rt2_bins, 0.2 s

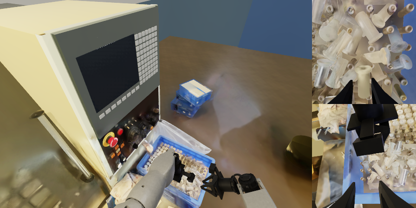R 476 -159 239, 27 73 -63, 81 -53 -27, 31. L 555 -53 126, -10 -24 -97, -84 53 -5, 24. Base. Camera 155 61 1049, 76 1 -65, -1 -100 -3

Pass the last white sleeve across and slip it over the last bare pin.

0 128 128 128 128 128 128 165 128 128 128 128 128 128 203 128 128 128
